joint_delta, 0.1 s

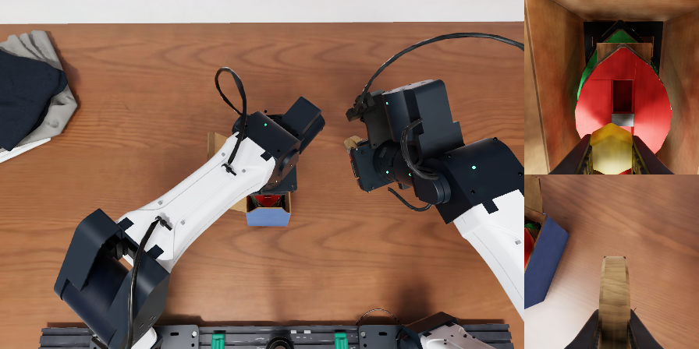R joints 21 75 71 -56 0 -1, 303 -138 224, 46 17 -87, 35 -94 1, 16. L joints -42 107 85 -63 -7 -42, 293 27 113, 15 4 -99, 4 -100 -3, 23. Camera 61 32 795, 34 0 -94, 0 -100 0

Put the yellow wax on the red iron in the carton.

R500500500500500500484 L502492485522502502494
